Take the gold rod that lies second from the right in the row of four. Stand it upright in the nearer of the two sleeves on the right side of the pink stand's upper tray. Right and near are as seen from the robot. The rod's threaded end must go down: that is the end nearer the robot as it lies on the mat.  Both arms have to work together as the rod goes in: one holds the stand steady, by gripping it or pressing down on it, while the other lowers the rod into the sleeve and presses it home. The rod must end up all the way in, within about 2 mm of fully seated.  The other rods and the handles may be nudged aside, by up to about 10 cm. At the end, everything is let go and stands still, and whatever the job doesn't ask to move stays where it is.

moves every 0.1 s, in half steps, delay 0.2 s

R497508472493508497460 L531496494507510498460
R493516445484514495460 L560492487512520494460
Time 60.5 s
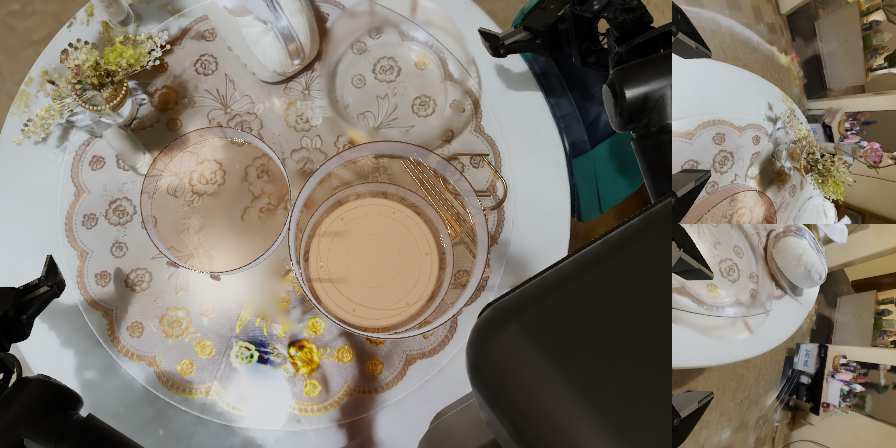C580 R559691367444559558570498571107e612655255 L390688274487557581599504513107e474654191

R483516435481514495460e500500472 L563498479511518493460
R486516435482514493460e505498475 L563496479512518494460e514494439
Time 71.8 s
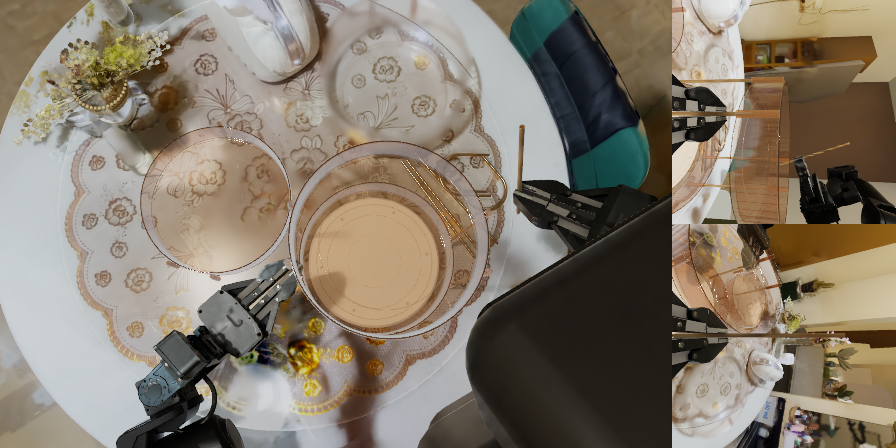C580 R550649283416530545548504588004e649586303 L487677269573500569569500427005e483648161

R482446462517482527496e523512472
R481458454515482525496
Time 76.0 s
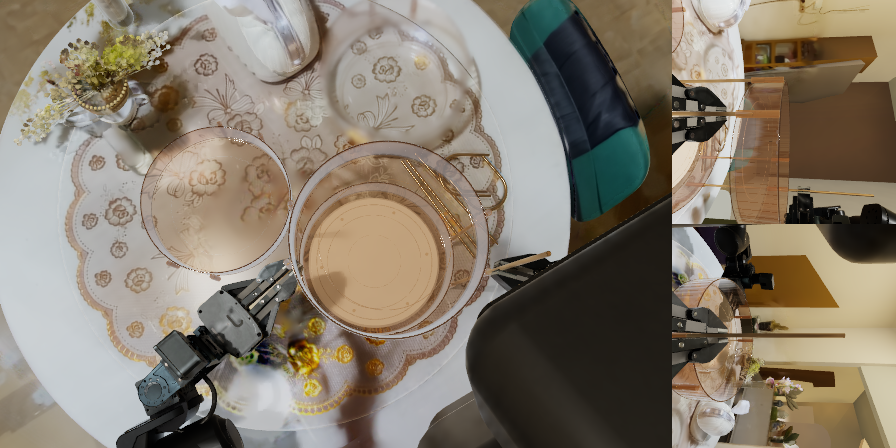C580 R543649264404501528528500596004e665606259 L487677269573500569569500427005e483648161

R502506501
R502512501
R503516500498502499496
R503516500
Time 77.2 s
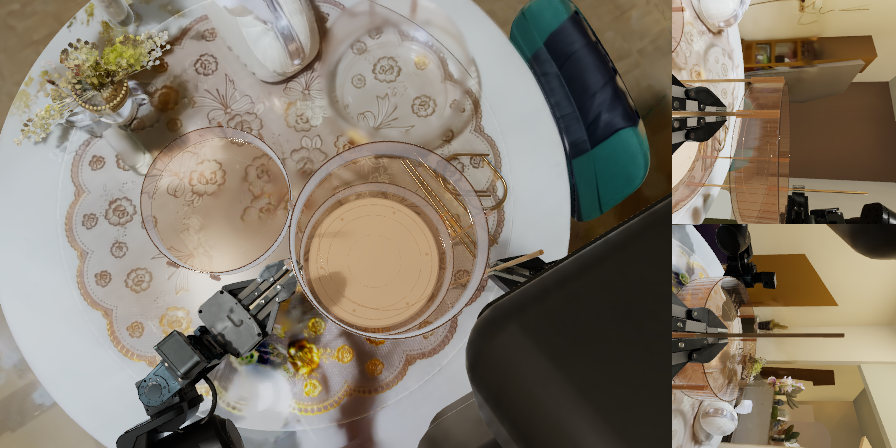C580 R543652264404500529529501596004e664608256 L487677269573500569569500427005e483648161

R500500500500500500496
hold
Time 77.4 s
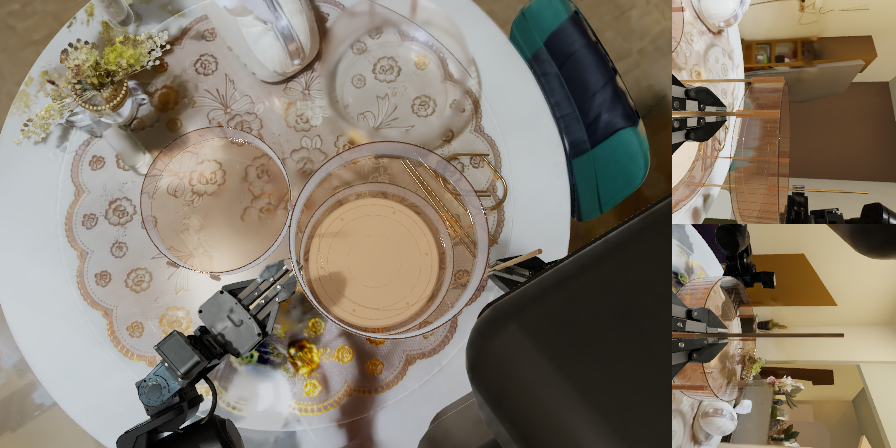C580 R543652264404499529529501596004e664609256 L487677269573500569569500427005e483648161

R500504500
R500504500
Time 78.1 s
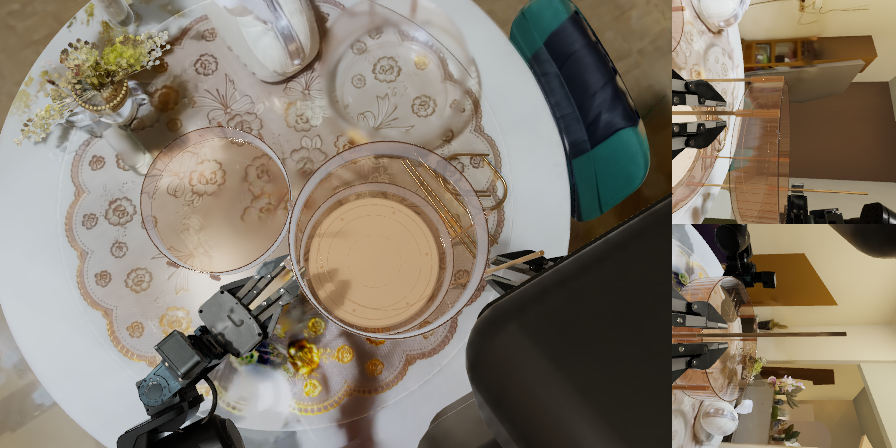C580 R543653264404500529529501596018e664609256 L487677269573499569569500427019e483648161

hold
hold
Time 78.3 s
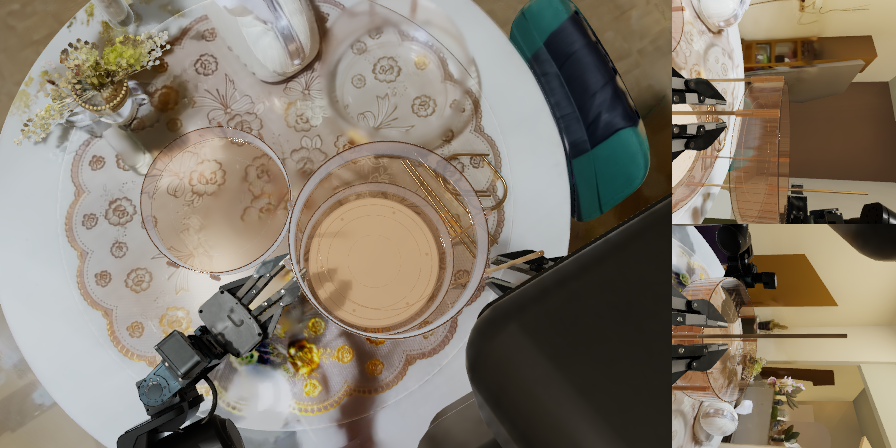C580 R543653264404500529529501596019e664609256 L487677269573499569569500427019e483648161

R502500501500500500521 L496500499500500500521
R504500501500500500521 L494500495500500500521
R519496495500500500514 L478500482499500502514
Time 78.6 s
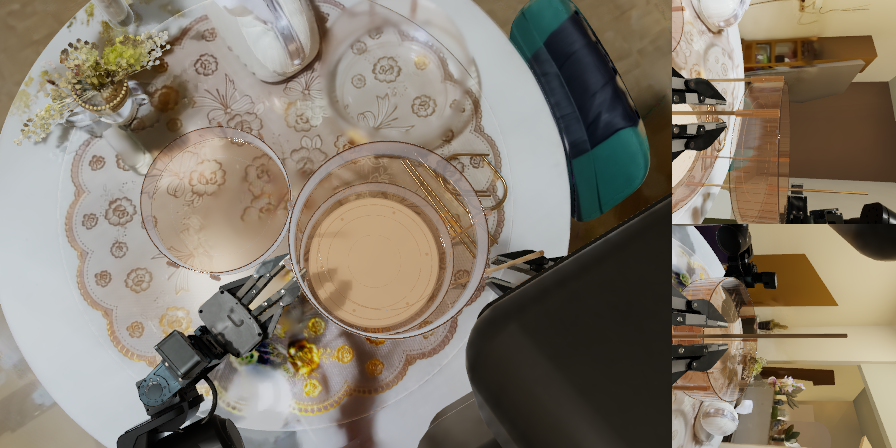C580 R543653263404500529529501596025e664609256 L488677269573499568568500427026e483648161

R532494490 L464500468
R540492486 L456502459
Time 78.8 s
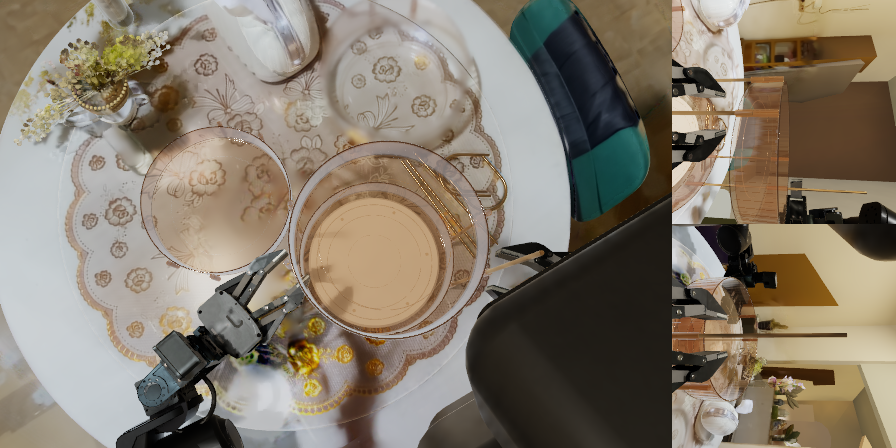C580 R545652264404499530529501596038e664607257 L486676268573499568568500427039e483647160

R540488486 L457504460
R534488486 L464504465
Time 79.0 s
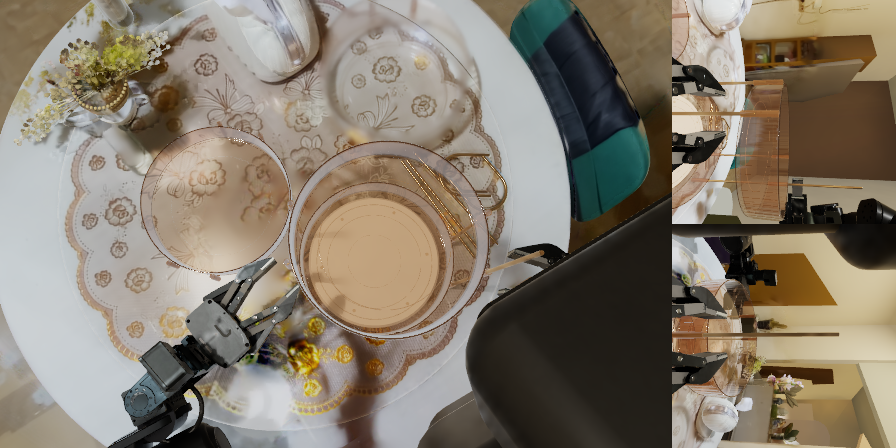C580 R549651263405499530530501595038e665604259 L482676264573500568568501427040e481646158

R537470486 L465478467
R541450484 L464454465
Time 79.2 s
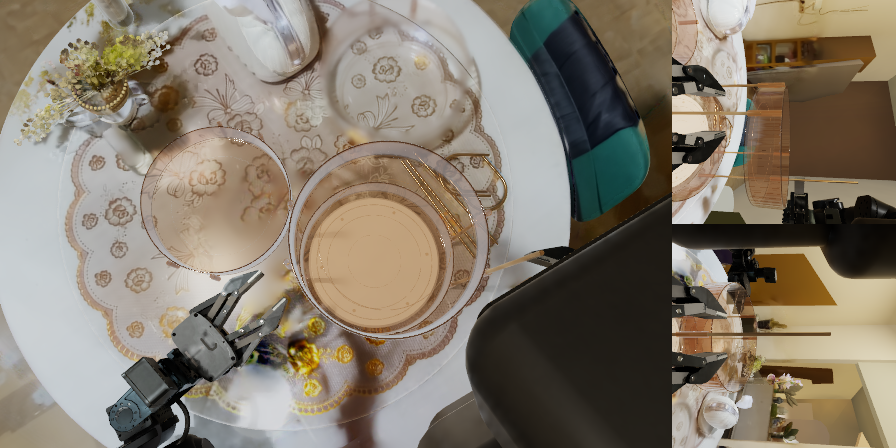C580 R552650261404500530530501596038e666601262 L478676260573500568568500427040e480644157

R525464485 L476466478
R509490486 L493490492
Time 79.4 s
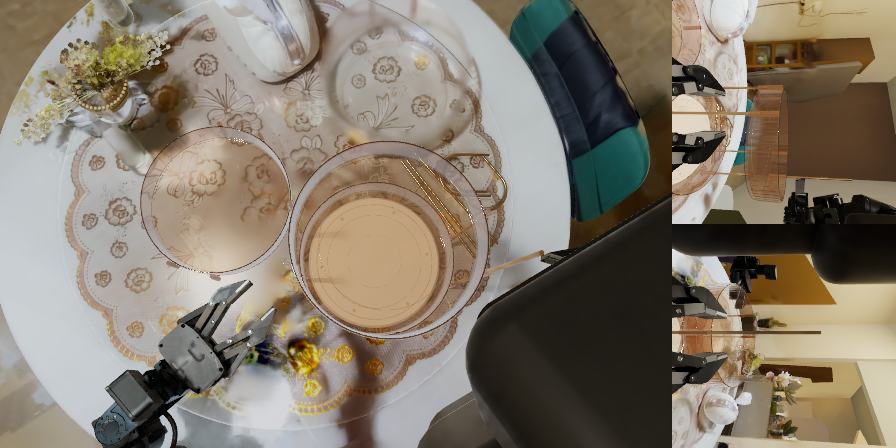C580 R556645261405499531531500595038e666596268 L475672257573499569569500427040e479642154

R501500496
hold
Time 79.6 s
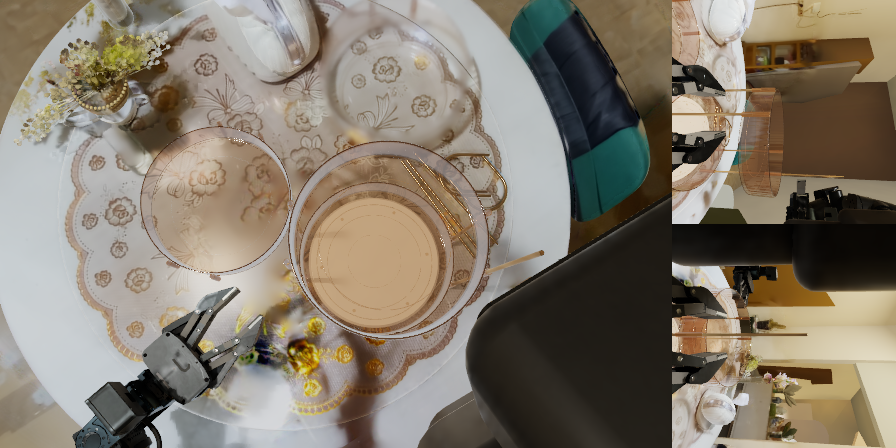C580 R558644260404500529529501596038e665594271 L474671256573500568568500427040e478641153

hold
hold
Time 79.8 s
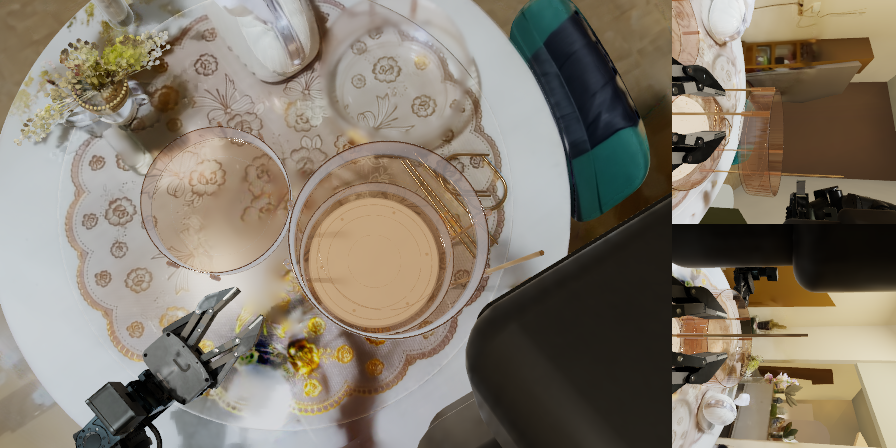C580 R558644260404500529529501596038e665594271 L474670256573500568568500427040e478641153

hold
hold
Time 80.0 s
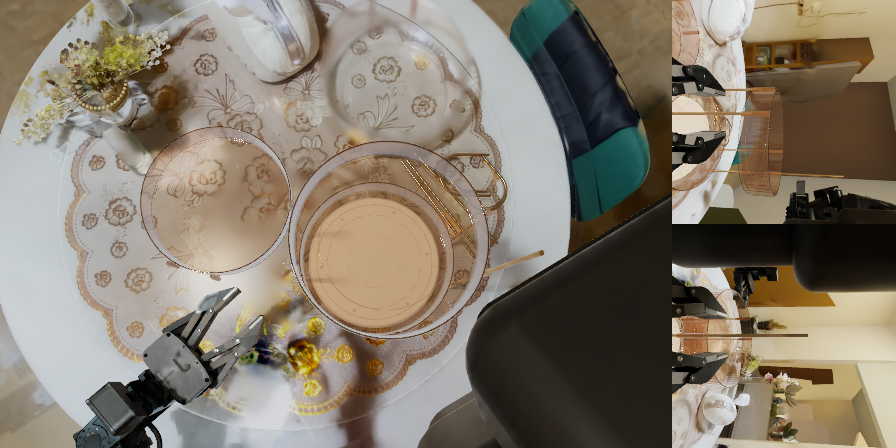C580 R558644259404500529529501596038e665594271 L474670256573500568568500427040e478641153

hold
hold
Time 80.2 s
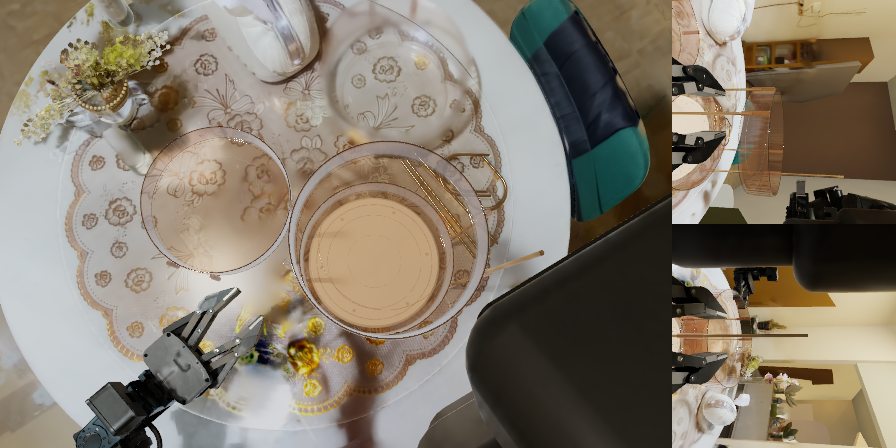C580 R557644259404500529529501596038e665594271 L474670256573500568568500427040e478641153

hold
hold
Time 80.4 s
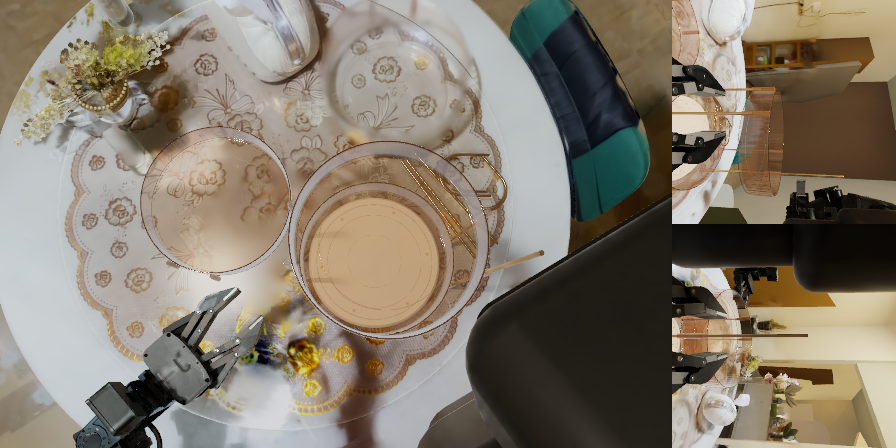C580 R557644259404500529529501596038e665594271 L474670256573500568568500427040e478641153

hold
hold
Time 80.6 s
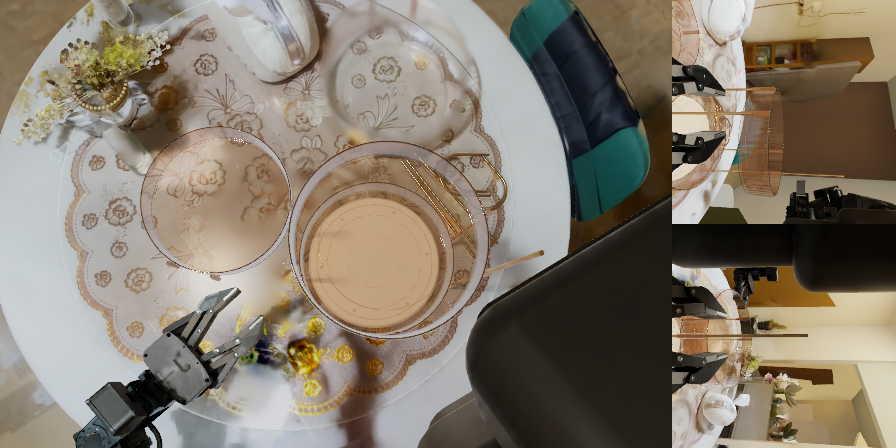C580 R557644259404500529529501596038e665594271 L474670256573500568568500427040e478641153

hold
hold
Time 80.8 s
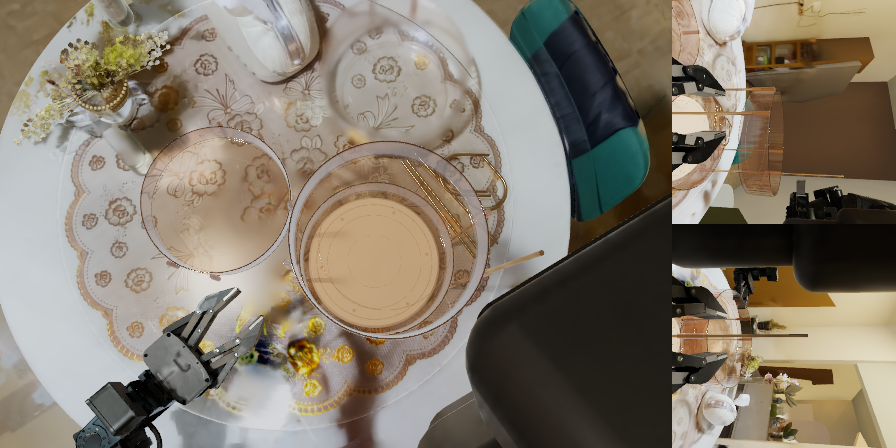C580 R557644259404500529529501596038e665594271 L474670256573500568568500427040e478641153

done
